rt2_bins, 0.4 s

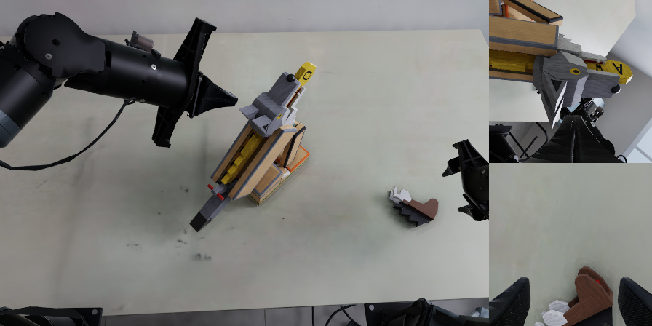R 249 -435 88, 24 -6 -97, -93 -29 -21, 64. L 298 12 319, 22 -76 -62, 58 -41 71, 0. Camera 4 0 717, 44 -3 -90, -2 -100 2

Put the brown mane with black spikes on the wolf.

0 119 138 126 155 144 83 86 128 128 128 128 128 128 255
